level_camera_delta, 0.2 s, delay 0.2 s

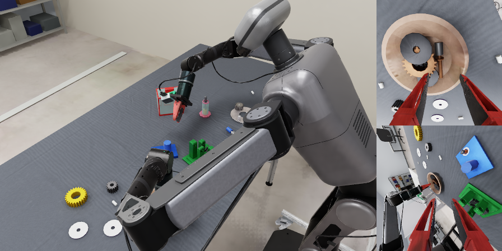R -42 721 951, -24 63 -73, 39 76 53, 31. L -76 839 600, 2 100 0, 17 0 -99, 55. Camera 906, 0 63 78, 100 0 0

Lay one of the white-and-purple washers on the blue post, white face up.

R500500500500500500501 L497481498500499501522
